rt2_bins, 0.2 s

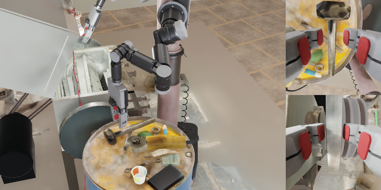R 664 -285 85, 44 17 -88, 35 -94 0, 47. L 238 606 99, 0 -1 -100, 58 -81 0, 55. Base. Head 14 58. Camera -56 1996 1378, 9 -79 -61, -99 -12 0

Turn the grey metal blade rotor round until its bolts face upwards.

0 128 128 130 128 127 128 106 128 128 128 128 128 128 123 128 128 128 128 128
